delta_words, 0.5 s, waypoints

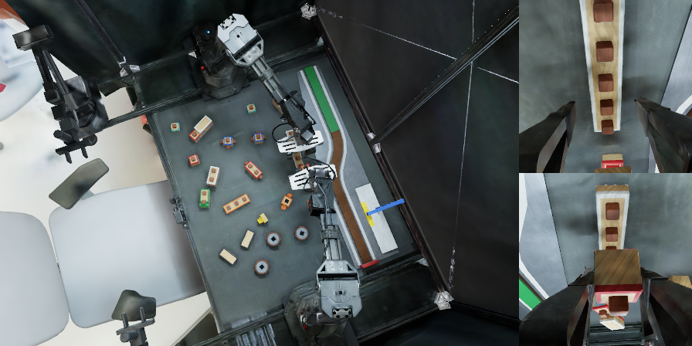R 164 1254 265, -10 93 36, -96 0 -27, 31. L 147 1294 318, 5 99 -15, 97 -1 25, 47. Camera 1349, 1 98 20, 100 -1 0

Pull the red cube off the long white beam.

R left 50 down 3 away 29 tipaway 3 ccw 20 tipleft 2 close 31 L up 97 away 81 tipnear 1 cw 3 tipright 5 open 1
